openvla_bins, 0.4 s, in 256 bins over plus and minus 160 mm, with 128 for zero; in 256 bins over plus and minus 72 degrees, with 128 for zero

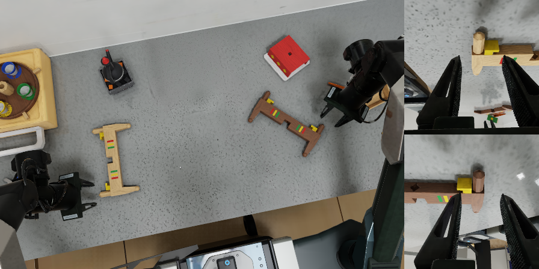R 343 -43 870, -19 47 86, 83 54 -11, 37. L -281 152 827, 34 12 93, -18 -96 19, 40. Camera 902, 0 -21 -98

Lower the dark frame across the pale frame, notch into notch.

125 136 145 129 128 129 104 133 130 146 127 128 129 114
